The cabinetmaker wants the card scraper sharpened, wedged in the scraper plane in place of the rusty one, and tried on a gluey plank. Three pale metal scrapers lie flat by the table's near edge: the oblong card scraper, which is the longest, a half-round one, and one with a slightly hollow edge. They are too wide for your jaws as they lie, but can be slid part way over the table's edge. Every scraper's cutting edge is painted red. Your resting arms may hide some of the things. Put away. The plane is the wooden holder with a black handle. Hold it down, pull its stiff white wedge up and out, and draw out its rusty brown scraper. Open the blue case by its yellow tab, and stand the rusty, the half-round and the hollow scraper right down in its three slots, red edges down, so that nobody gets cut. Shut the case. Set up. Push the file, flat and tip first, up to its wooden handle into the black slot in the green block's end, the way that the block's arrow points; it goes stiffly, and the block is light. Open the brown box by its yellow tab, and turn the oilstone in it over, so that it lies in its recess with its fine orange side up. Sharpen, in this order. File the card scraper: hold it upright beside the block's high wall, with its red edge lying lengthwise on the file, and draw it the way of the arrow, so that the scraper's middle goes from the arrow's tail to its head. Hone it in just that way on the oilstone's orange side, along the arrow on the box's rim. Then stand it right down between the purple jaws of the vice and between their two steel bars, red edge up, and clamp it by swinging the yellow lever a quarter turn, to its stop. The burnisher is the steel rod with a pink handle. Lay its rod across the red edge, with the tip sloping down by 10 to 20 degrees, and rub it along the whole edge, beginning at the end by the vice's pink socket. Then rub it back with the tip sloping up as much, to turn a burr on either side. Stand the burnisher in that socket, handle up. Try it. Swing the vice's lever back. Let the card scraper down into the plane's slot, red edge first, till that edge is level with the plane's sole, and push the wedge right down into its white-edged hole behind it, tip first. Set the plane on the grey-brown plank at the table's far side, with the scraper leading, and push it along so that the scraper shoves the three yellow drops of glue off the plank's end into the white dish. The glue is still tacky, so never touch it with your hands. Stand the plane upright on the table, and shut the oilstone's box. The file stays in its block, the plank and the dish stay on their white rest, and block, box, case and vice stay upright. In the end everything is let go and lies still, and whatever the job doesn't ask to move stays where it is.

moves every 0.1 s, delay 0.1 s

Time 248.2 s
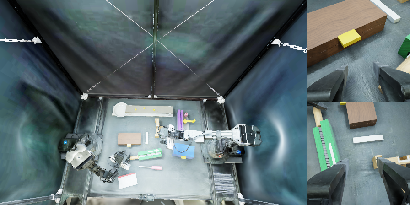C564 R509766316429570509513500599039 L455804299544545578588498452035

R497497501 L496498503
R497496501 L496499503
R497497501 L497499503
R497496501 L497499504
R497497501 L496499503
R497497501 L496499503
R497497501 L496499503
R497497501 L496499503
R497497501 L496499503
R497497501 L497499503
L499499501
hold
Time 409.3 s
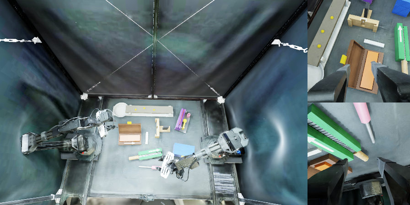C564 R506777275456590508464491407041 L443736329572565524531501405030

R490511491508482503500
R490523495507486503500
R492525499505491503500
R496522502503495502500
R498520504
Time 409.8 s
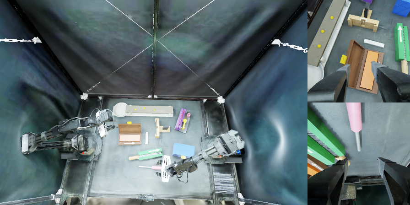C564 R504786269453588506487500401041 L443736329572565524531501405030

R499517505
R499514505
R499511506
R499508505
R498505505500499501500
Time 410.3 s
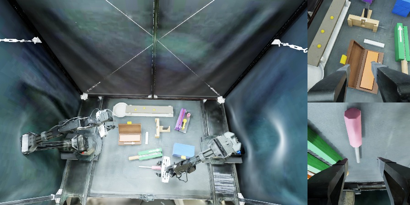C564 R505794269453588506488501401041 L443736329572565524531501405030

R499505506
R499505507
R498505507
R497503507
R497500507
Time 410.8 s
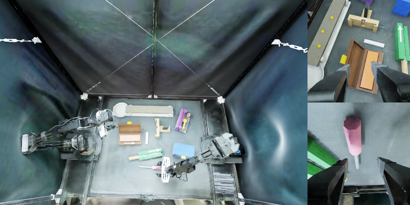C564 R505798269453588506489501401041 L443736329572565524531501405030

R498498507
R497496507
R498496507
R498496507
R497496507
R497496507
R497496507
R497496507
R497496507
R497495506
R498496505
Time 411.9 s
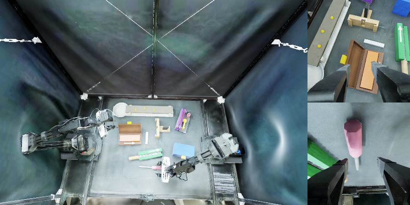C564 R505798269453588506489501401041 L443736329572565524531501405030

R498496503
R499496502
R499496502
R498496501
R498496501
R498496501
R498495502
R498495501
R499496501
R499496501
R499496502
R499496502
R499496501
R499497501
R499497501
R499497501
R499497501
R499497501
R499498502
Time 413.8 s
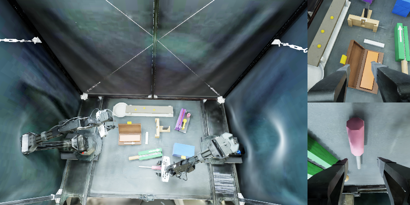C564 R505798270452588506489501401041 L443736329572565524531501405030

hold
hold
hold
hold
R500506502499498500500
R500512504500497500500
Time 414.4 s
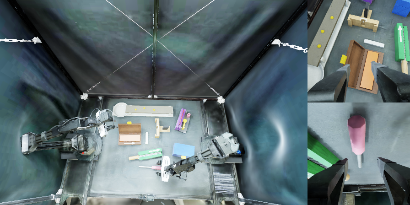C564 R504797270452587506489500401041 L443736329572565524531501405030

R499515505500496500500
R500515504
R501515502
R502515501
R503515501
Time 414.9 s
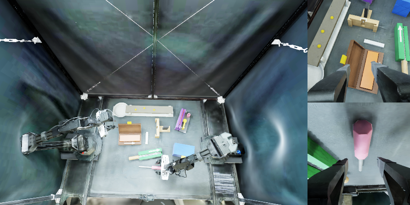C564 R504801272450587503492500400041 L443736329572565524531501405030

R502515500
R502515500
R502513500
R502510500
R502508500
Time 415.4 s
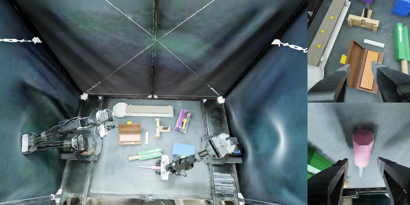C564 R504804272450587503492500400041 L443736329572565524531501405030

R502506500
R502506500
R502506500
R502506500
R502506500
R502506500
R502506500
R502506500
R502506500
R502506501
R502505500
R501503500
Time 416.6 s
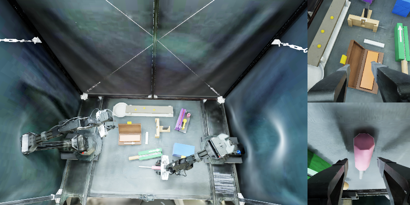C564 R504805272451587504493500400041 L443736329572565524531501405030

R501502500
R501502500
R501502500
R501502500
R501502500
R501502500
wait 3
R500500500500500500460
R500500500500500500460
R500500499500500500472
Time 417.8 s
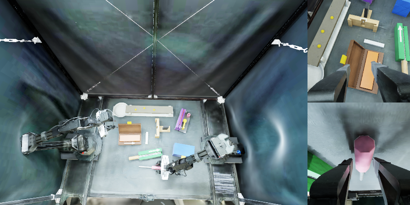C564 R504806272451587504492500400025 L443736329572565524531501405030

R500500500500500500479
R500500499500500500479
R500500499500500500479
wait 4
R499481501
R498461502
R492446513498510502490
R485441522496519504490
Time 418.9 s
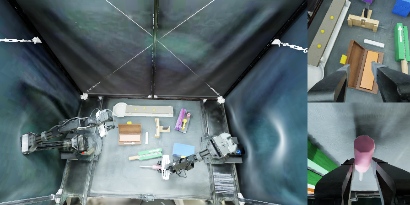C564 R505800273454588505492502400022 L443736329572565524531501405030

R486443531496523503490
R488444534496524503490
R493446533495524503490
R496447531494523503490
R497454531494523502490
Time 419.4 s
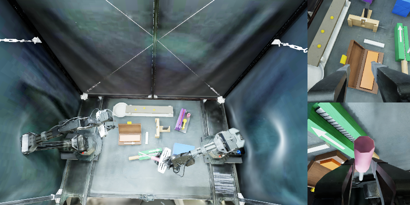C564 R503781286457589516460497408022 L443736329572565524531501405030

R497460531494524502490
R497468530494523502490
R496473530494523502490
R494478531494523502490
R494482532494523502490
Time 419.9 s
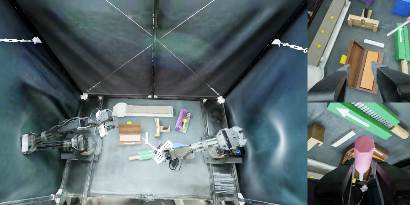C564 R503770299465591523431492428022 L443736329572565524531501405030

R494488532494523501490
R495492531495523501490
R496494531495524501490
R497494530495524501490
R497494530496523501490
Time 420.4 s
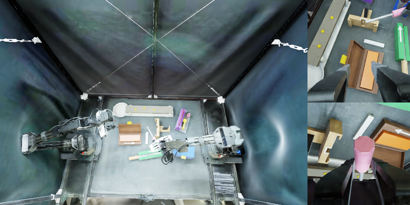C564 R503768312475593527410488458022 L443736329572565524531501405030

R498494531496523502490
R499494531496523502490
R500494531496523502490
R501493531496523502490
R502493530496524501490
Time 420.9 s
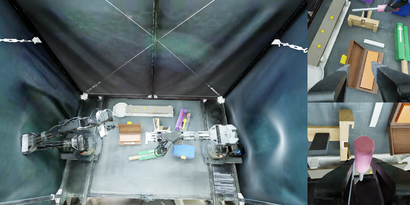C564 R504768325486595529401487492022 L443736329572565524531501405030

R503493529497524502490
R503493529497524502490
R504493529497523502490
R505493530497523502490
R506493529497523502490
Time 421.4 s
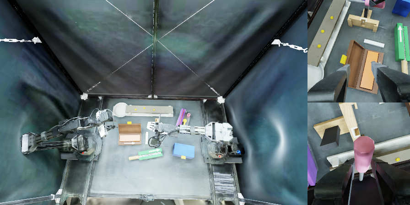C564 R507768337497596527405489528022 L443736329572565524531501405030

R506493528498523502490
R507493528498524501490
R508492528498524502490
R509492528498524502490
R509492527499523502490
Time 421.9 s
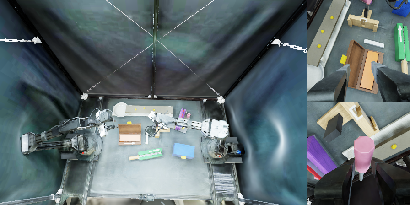C564 R512768349507597523421491560022 L444736329572565524531501405030

R510493526499523501490
R511492525499523501490
R512492526499524501490
R513492525499524501490
R514492525499524501490
